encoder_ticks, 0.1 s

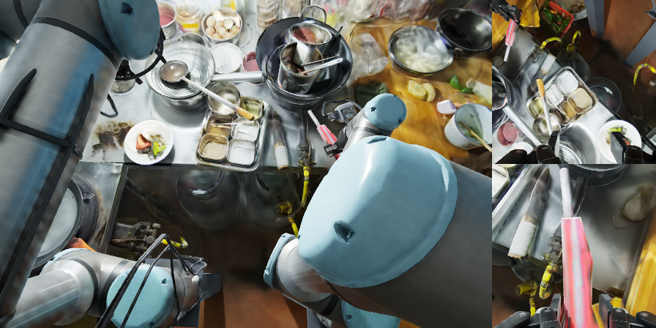R joints 64 -87 142 -154 -86 -227, 417 -255 211, 17 -1 -99, 36 -93 7, 46. L joints 80 -104 101 -94 -100 -53, 432 231 544, 10 -19 -98, -66 72 -21, 60. Camera 48 16 988, 38 2 -93, 3 -100 -1
2776,1057,3661,299,1072,-536,46,2958,867,3192,974,912,1442,60

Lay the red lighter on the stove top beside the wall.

2890,928,3570,553,1106,-671,6,3010,976,3157,976,766,1231,60
